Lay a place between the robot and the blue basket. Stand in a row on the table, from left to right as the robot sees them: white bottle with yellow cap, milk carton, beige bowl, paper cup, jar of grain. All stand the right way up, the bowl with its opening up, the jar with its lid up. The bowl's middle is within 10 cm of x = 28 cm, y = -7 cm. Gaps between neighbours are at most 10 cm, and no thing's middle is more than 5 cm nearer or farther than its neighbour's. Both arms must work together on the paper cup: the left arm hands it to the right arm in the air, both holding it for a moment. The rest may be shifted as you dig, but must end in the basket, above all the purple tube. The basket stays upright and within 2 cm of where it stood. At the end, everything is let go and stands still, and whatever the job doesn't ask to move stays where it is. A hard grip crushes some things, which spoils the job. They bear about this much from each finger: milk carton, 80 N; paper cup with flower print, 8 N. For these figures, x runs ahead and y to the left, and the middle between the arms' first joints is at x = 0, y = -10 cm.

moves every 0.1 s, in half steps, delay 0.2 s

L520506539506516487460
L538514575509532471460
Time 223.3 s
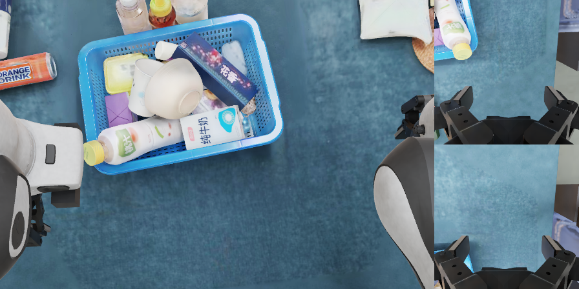C573 R564680297499600500507500400085e572597179 L440682287497600499505499400085e447596171

L558522609513546457460
L564532628512554451460
L565538638510556451469
L564540642507556453482
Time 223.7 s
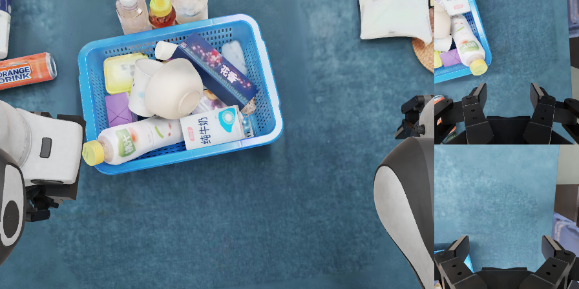C573 R564680297499600500507500400085e572597179 L446682298514599507486509401040e444593178

L564540646507556453495
L563538648509556455500
L561538650511556455500
L562538646511556455500
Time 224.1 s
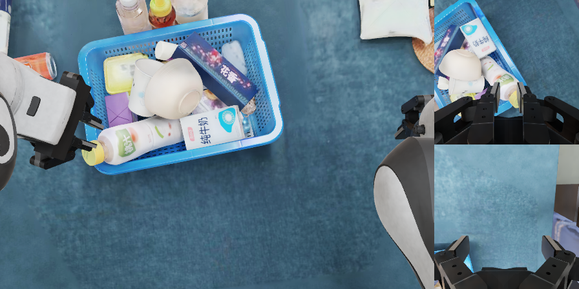C573 R564680297499600500507500400085e572597179 L456686316540591506462522410022e439589200

L562544644511556455500
L562552644513558455500
L557564637513554459500
L552576629510550463500
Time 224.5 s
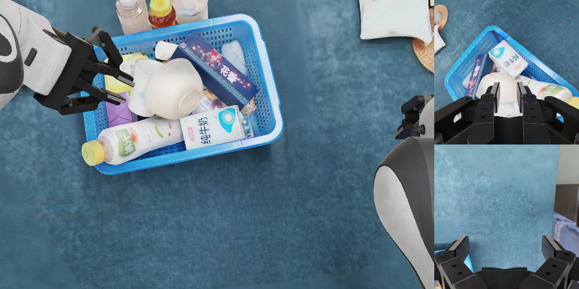C573 R564680297499600500507500400085e572597179 L466690334561579499447540425022e443591226

L541582613508540469500
L535582599507534471500
L529570580505528474500
L524558567505524478500
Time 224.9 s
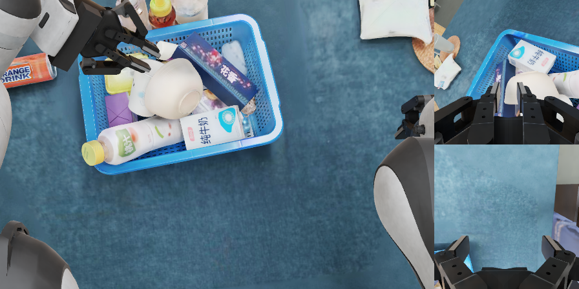C573 R564680297499600500507500400085e572597179 L473700350572569488439553441022e447602251

L520542553504518482500
L517530544504514484500
L513516530501510488500
L508506519501506490500
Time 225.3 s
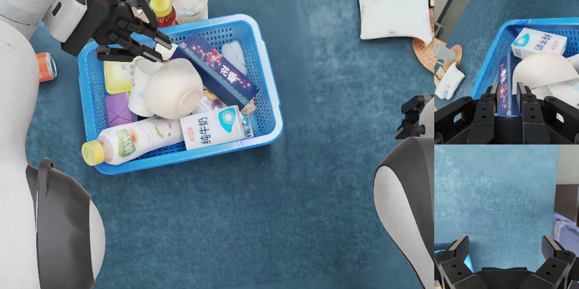C573 R564680297499600500507500400085e572597179 L476708357575564482438559448022e447611263

L505502513501504492500
L503500508501502492500
L503500506499502492500
L504502504499502494500
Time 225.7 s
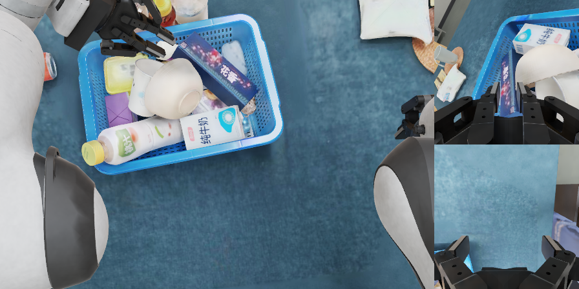C573 R564680297499600500507500400085e572597179 L477709359575563481438560450022e447614266

L504502504499502494500
L504504504499500494500
L504504504499500494500
L504504504499500494500
L504504504499500494500
L504504504499500494500
L504504504
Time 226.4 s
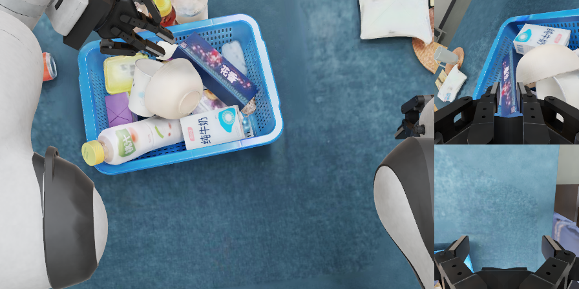C573 R564680297499600500507500400085e572597179 L477709359576562481438560450022e447614266

L502504504
L502504504
hold
hold
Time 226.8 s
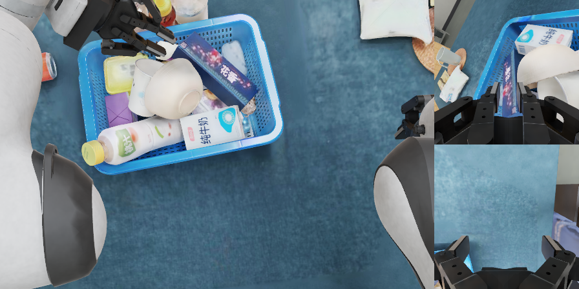C573 R564680297499600500507500400085e572597179 L477709360577561481439561449022e447615267

hold
hold
hold
hold
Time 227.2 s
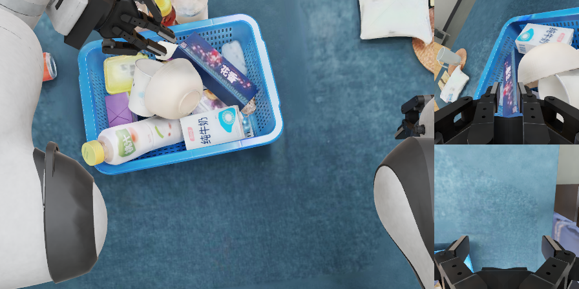C573 R564680297499600500507500400085e572597179 L477709360577560481439561449022e447616268

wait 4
L504518496
L511538495
L517554494
L521562496
L520558500
L520546500
L521542496
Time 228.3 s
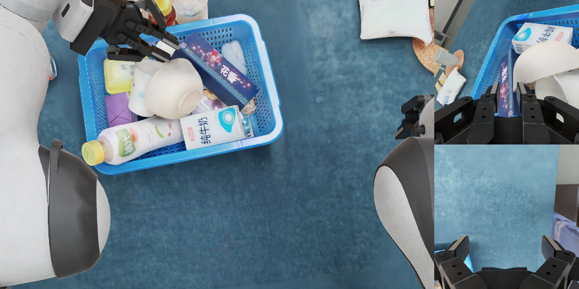C573 R564680297499600500507500400085e572597179 L479715359578559480440562449022e447618269

L521540496
L521538494
L517534496
L515536494
